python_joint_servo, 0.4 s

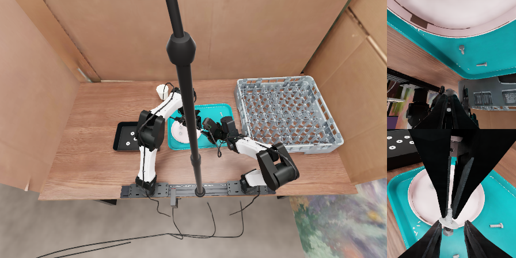R joints 24 77 27 13 -26 -25, 290 -41 110, 50 70 -52, 85 -52 11, 23. L joints -28 119 99 -72 36 -88, 299 -17 124, -31 -51 -80, 87 -49 -3, 3. Camera -187 10 989, 49 0 -87, -2 -100 -2
right.servo_j([0.417, 1.350, 0.466, 0.236, -0.460, -0.439])
right.gripper.move(0.023)
left.servo_j([-0.492, 2.077, 1.720, -1.258, 0.631, -1.539])
left.gripper.move(0.003)

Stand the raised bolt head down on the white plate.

right.servo_j([0.394, 1.307, 0.450, 0.180, -0.488, -0.438])
right.gripper.move(0.034)
left.servo_j([-0.493, 2.085, 1.756, -1.285, 0.595, -1.498])
left.gripper.move(0.000)
